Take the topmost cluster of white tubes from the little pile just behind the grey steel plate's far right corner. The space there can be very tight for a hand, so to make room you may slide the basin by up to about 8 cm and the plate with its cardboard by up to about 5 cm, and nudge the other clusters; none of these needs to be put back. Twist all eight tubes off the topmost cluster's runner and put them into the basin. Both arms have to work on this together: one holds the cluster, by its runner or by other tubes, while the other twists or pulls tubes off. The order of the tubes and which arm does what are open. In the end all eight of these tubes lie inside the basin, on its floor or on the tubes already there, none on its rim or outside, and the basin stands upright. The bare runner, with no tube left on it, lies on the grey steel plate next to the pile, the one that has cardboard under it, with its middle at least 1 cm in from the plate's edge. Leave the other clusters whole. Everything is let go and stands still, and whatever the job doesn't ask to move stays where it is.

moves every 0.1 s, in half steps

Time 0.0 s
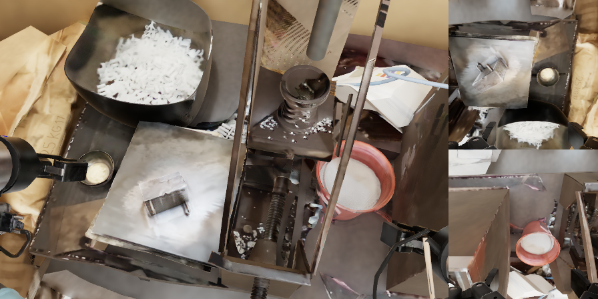C563 R571660297511588547402502519088 L429661326510588546402501520087

L510514514493486492460
L519528528488472481460
L537552554477448465460
L549570573468428451490
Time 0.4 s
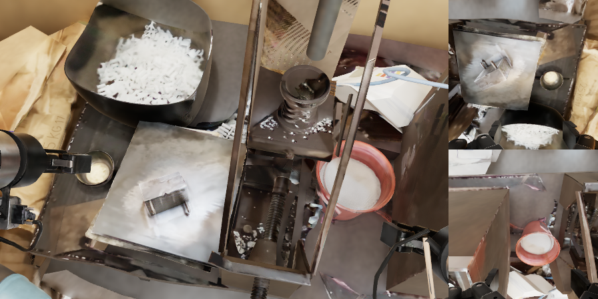C563 R571660297511588547402502519088 L431665329512590543401508509070

L563586592461410441460
L573598603455400434460
L581608615451394429460
L587616622451390427460
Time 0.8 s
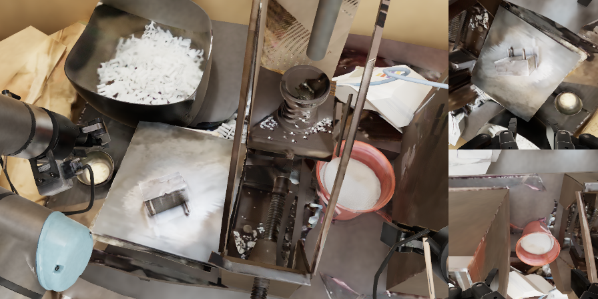C563 R571660297511588547402502519088 L440676341521592533411532468034

L595624632451390427460
L601630639451392429472
L604636644455400434486
L607640645459410439492
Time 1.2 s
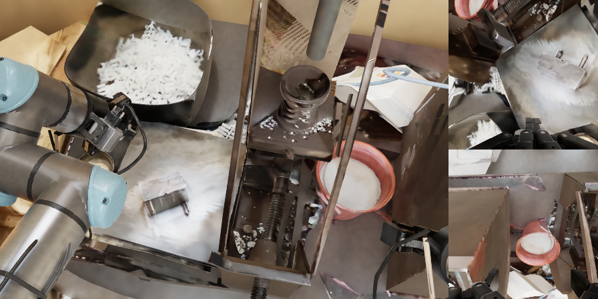C563 R571660297511588547402502519088 L452691357535590527446543427002

L609642647463422448500
L609642647470432455500
L613642645474446464500
L618644642481456470500
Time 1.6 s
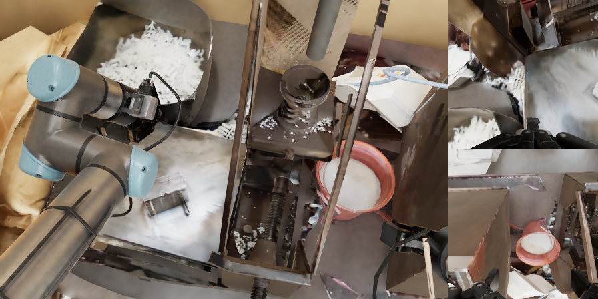C563 R571660297511588547402502519088 L465708375544586527479539410000

L611632631485470479500
L602622624491478484500
L570592608495486491500
L542568596496492495500
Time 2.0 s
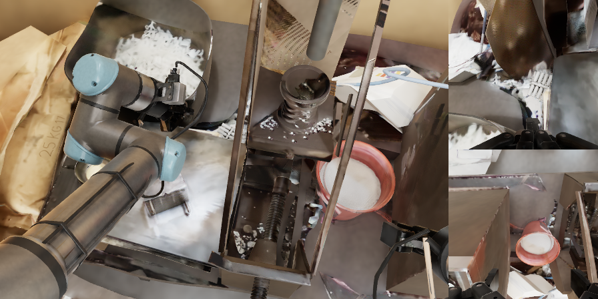C563 R571660297511588547402502519088 L477723390547584528492535407000

L505542586
L479524582
L461514579
L454508575
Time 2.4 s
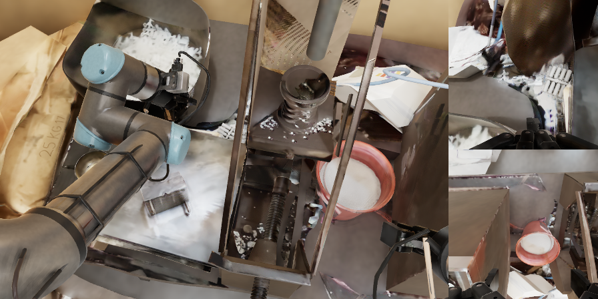C563 R571660297511588547402502519088 L476727400547584528493535407000

L474508533492510500500
L500512492484522501500
L537522457470538503500
L567532438459552504500
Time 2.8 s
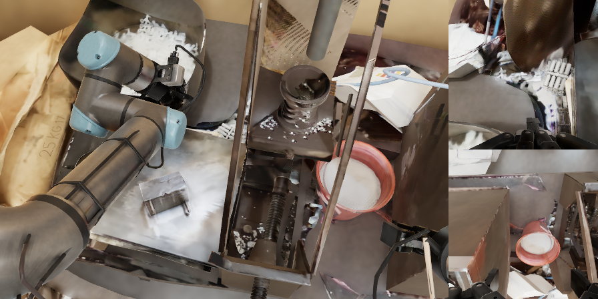C563 R571660297511588547402502519088 L475728401549585518485529405000

L595548434451562504500
L616560434445568506500
L607560445451560504500
L595556454459550504500
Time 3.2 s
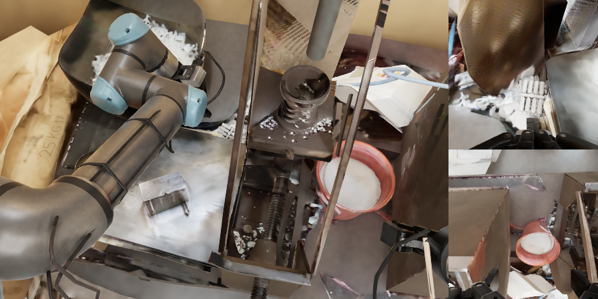C563 R571660297511588547402502519088 L487735393547587488460509409000

L566538470473534502500
L540524481484522501500
L522514491492512500500
L511506497496506499500
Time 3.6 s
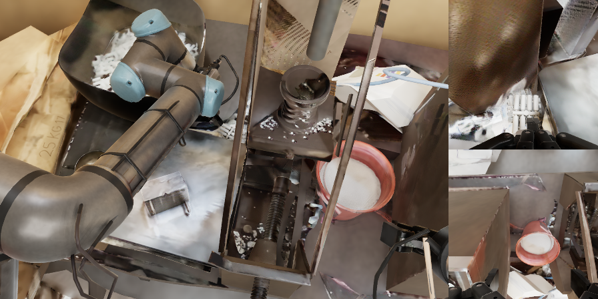C563 R571660297511588547402502519088 L493739390545586475450500413000

L506504498
L504502501
hold
hold
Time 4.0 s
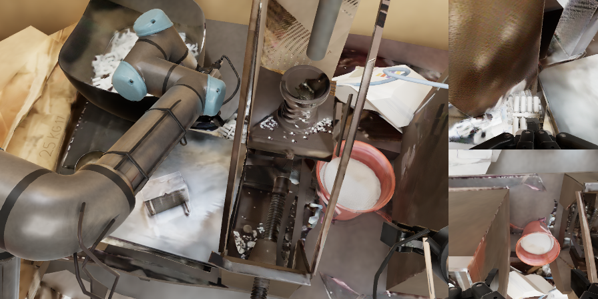C563 R571660297511588547402502519088 L494739390545586474449500414000

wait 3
L516508491
L535516483499502498500
L544530480
L546542480498504499500
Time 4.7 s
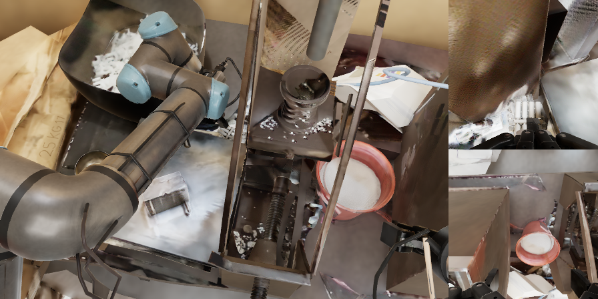C563 R571660297511588547402502519088 L497740389545585474449500414000

L537548483
L528548487
L516538491
L509526495
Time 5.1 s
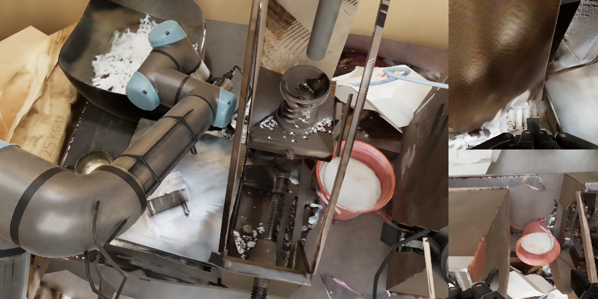C563 R571660297511588547402502519088 L501746388545585472448500415000

L507516504
L510510514
L513506521
L512506526
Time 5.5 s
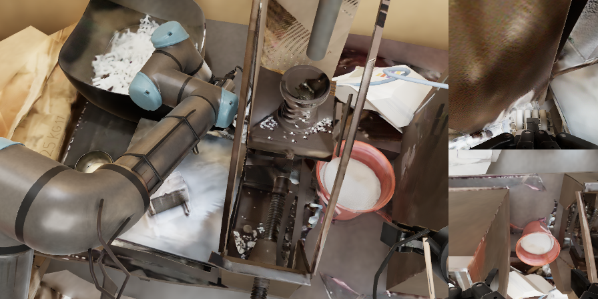C563 R571660297511588547402502519088 L503747389545585472448500415000

L511506522
L507506515
L502498508
L501492502
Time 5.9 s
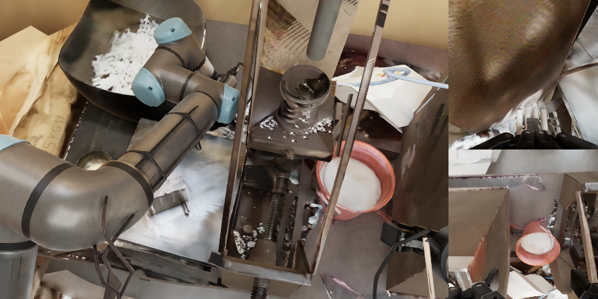C563 R571660297511588547402502519088 L504747391545585472448500415001

L499484496500500500540
L498476492500500500540
L496476493500500500540
L496480495500500500540
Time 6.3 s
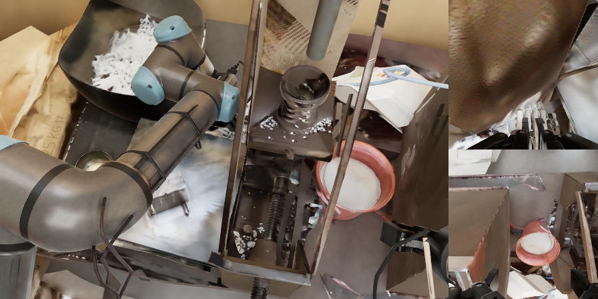C563 R571660297511588547402502519088 L503745391545585472448500415018

L496488495500500500540
L499492496500500500531
L499496498500500500517
L499496498500500500516
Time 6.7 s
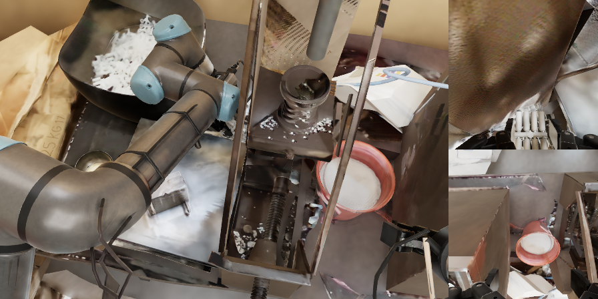C563 R571660297511588547402502519088 L503744390545585472448500415051

L499498498500500500509
hold
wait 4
L501514502
L502526501
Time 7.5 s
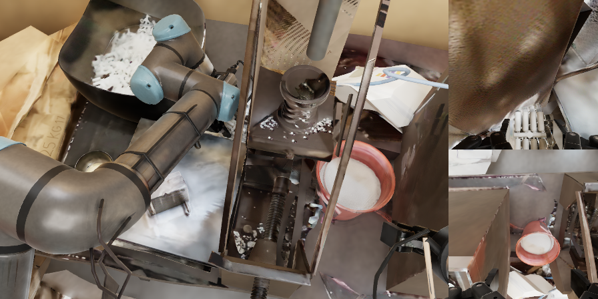C563 R571660297511588547402502519088 L503744390545585472448500415056

L502532501
L502538501
L502532499
L500526500
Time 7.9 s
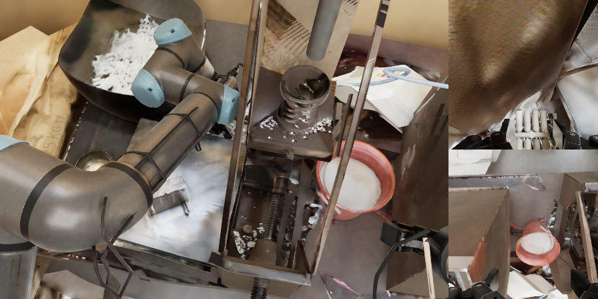C563 R571660297511588547402502519088 L504747391545585473448500415056

L499518498
L499512498
L498510499498498501460
L498510499498498501460
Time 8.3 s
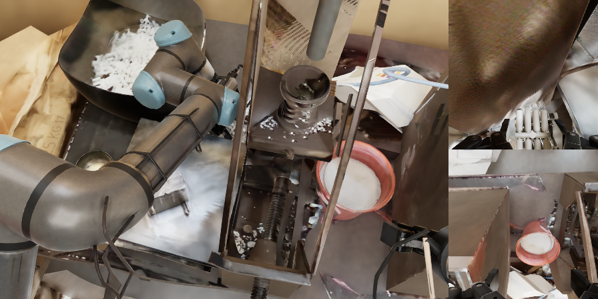C563 R571660297511588547402502519088 L504748391545585473448500415056

L498508499498498501460
L498506499
L498486499500500500460
L498468499500500500460
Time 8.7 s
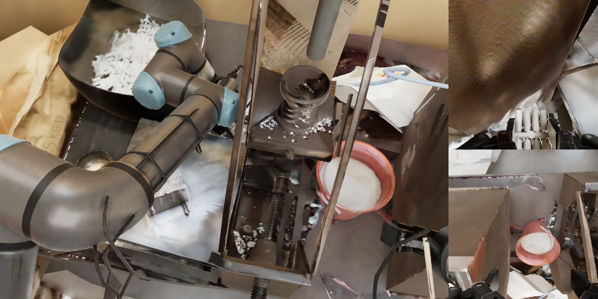C563 R571660297511588547402502519088 L504748390545585472448500414044

L493442496500500500460
L488416495500500500460
L479410487
L471414480
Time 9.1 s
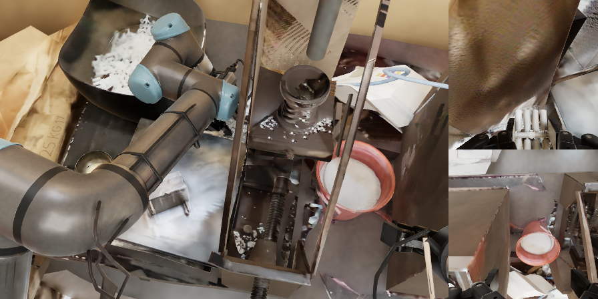C563 R571660297511588547402502519088 L503740389545585472448499414044

L474436483
L481458485
L487476491
L493486496
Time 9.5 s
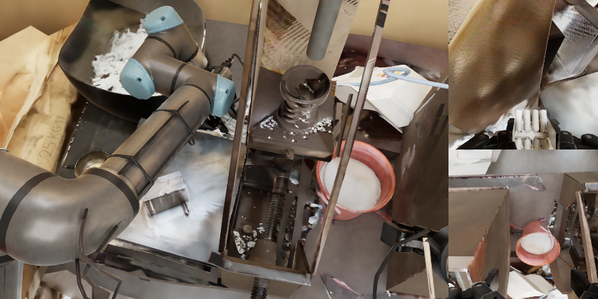C563 R571660297511588547402502519088 L500735387545585472449499414044

L496492499
L498494499
L498496501
hold
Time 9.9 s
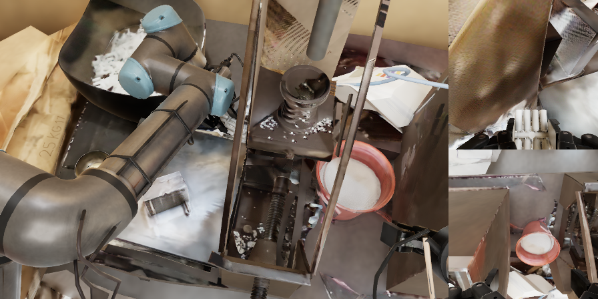C563 R571660297511588547402502519088 L500734387545585472448500414044

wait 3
L477492486500492500490
L454484472500486500490
R470508503503504503500 L409474448500474500490
R439516504507510508500 L374468428500466500490
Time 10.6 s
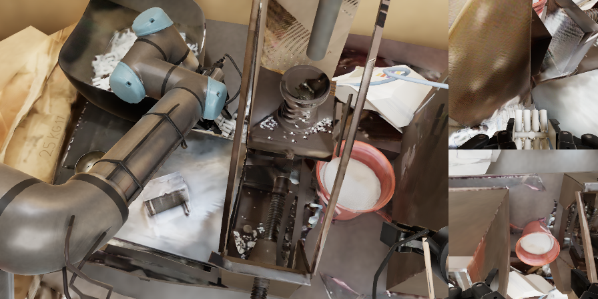C563 R570661297511587547402501519088 L494732384547585475453500412044

R383532508513518515500 L343470410500462500490
R338544511518526519500 L322476397500462500490
R304554516522530525500 L312490390500466500490
R282560518525534528500 L306502385500470500490
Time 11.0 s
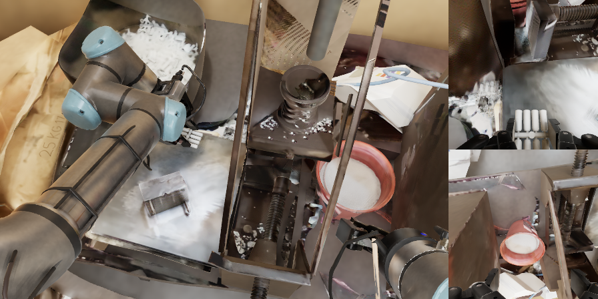C563 R553665299509585552404493528088 L474729373550585482467500406044

R270564520526536532500 L316520389500478500490
R264566522526538532500 L326532394500484500490
R260566521525538534475 L356546412500490500490
R258566523525538534475 L382558429
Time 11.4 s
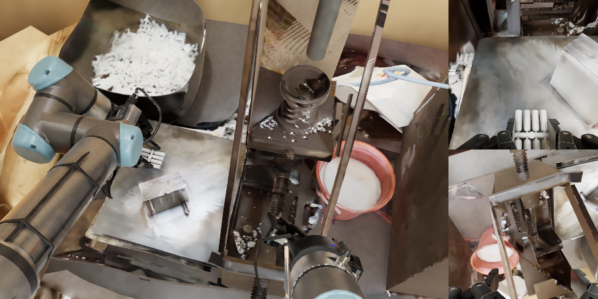C563 R526673302507580559412478541088 L453732361551585486474500403044

R256568524526538536475 L422552450
R256566524526538536490 L453544470
R257570526526540536481 L474530483500500500516
R258572528526542536500 L487520491500500500516
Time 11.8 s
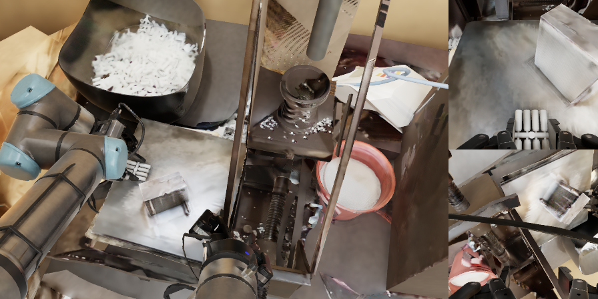C563 R497681306506575566424461551063 L446737356551585487475500403044

R262582537522542539500 L494510495500500500516
R268592548521542542500 L498502499500500500516
R279602563518542545500 L496464507500500500516
R289614577515542548500 L493426517
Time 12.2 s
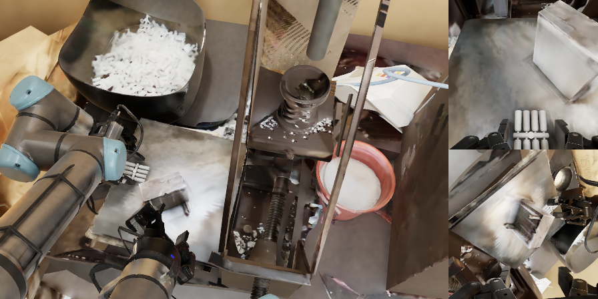C563 R470691312506570571442445559063 L445737356551585487475500403060

R305626593507546550500 L488382556500510506500
R316636604499550552500 L484350591502520514500
R342640627478560553500 L492338624504548534470
R363642646457568553500 L502336644505572551470
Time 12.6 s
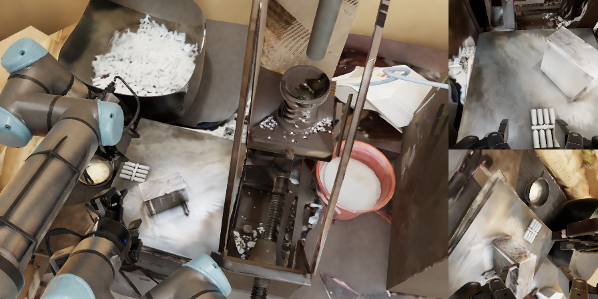C563 R448707325506572569468435569063 L443721366545588484467499406060

R410630657435574547500 L518352641507592565470
R451618661416578540500 L530368633508604573490
R489596650401576526500 L532396605508594567481
R517576637391572512500 L531420582507580556495
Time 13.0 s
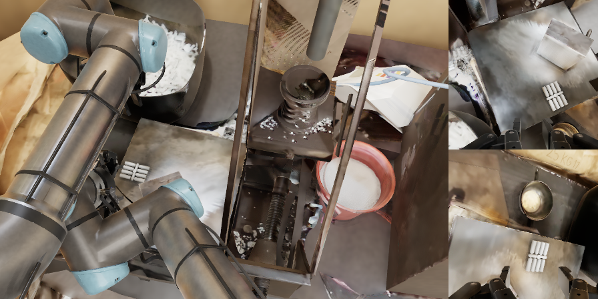C563 R439721344509591541502459591063 L446705382510596476435488425030

R526552607401558505500 L525448555503556539500
R529534581414546499500 L518470532501534525500
R522518552441530497500 L512486517500520513500
R515510529462518499500 L507494508500510506500
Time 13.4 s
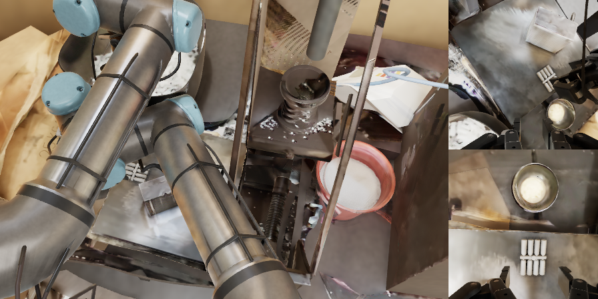C563 R442726355513599504522494597063 L448700387493597476425480437030

R508506514479510500500 L506500505
R504504507489504499500 L503502503
R501502504 L502502501
hold
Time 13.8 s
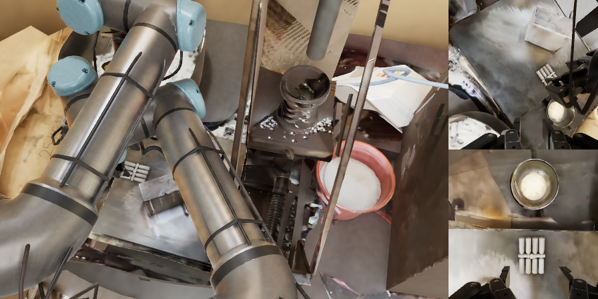C563 R443727356513599497525500597063 L448699387492597477424479439030

hold
hold
hold
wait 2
R499526498
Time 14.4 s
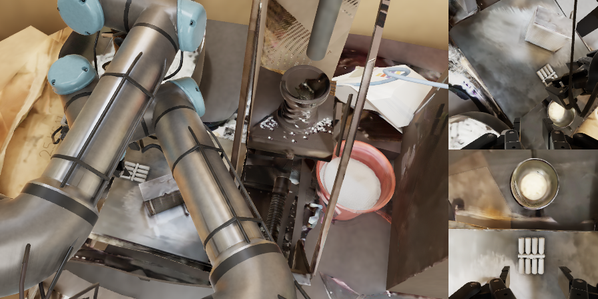C563 R443727357514599496525500597063 L448700387492597477424479439030

R499554498
R499576498
R499592498
R499580498
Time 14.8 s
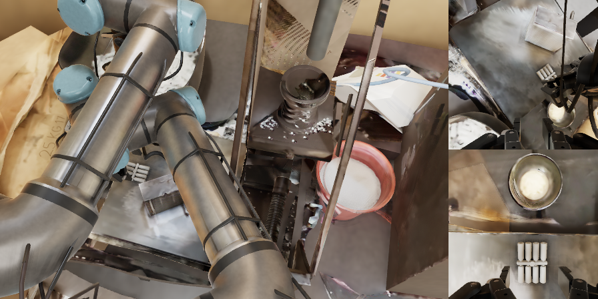C563 R443735357513599496525500597063 L448700387492597476424479439030

R499562498
R501542498
R502526499
R500514500
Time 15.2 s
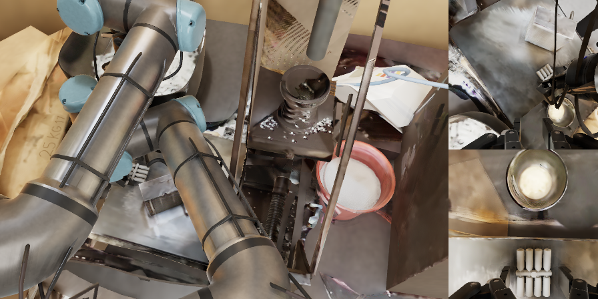C563 R443740356513599496525500597063 L448700387492597477424479438030

R500506500
R500504500500500500460
R500504500500500500460
R500502500500500500460
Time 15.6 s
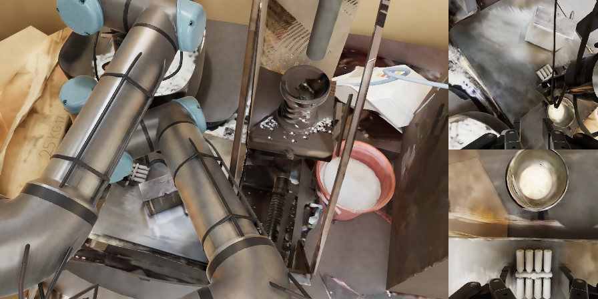C563 R443741357513599496525500597063 L448700387492597477424479438030

R500500500
R500494500500500500460
R500490500500500500460
R504476505502484487460
